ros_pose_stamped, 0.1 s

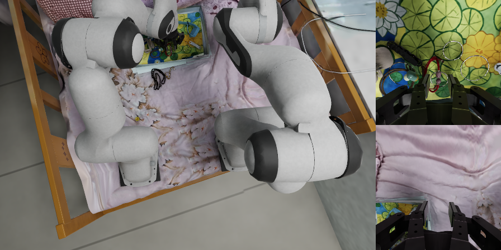R 340 -249 274, 0 0 -100, -100 4 0, 34. L 458 9 40, -18 1 -98, 0 -100 0, 30. Camera -102 9 1214, 15 -2 -99, -14 -99 0
right_pose: {position: {x: 0.3402, y: -0.2490, z: 0.2745}, orientation: {x: -0.693, y: 0.721, z: 0.001, w: 0.000}}
right_gripper: {position: 0.0338}
left_pose: {position: {x: 0.4580, y: 0.0093, z: 0.0398}, orientation: {x: -0.996, y: 0.001, z: 0.090, w: 0.003}}
left_gripper: {position: 0.0298}

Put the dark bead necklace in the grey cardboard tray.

right_pose: {position: {x: 0.3403, y: -0.2489, z: 0.2744}, orientation: {x: -0.693, y: 0.721, z: 0.001, w: 0.000}}
right_gripper: {position: 0.0336}
left_pose: {position: {x: 0.4561, y: 0.0093, z: 0.0523}, orientation: {x: -0.996, y: -0.003, z: 0.091, w: -0.002}}
left_gripper: {position: 0.0343}
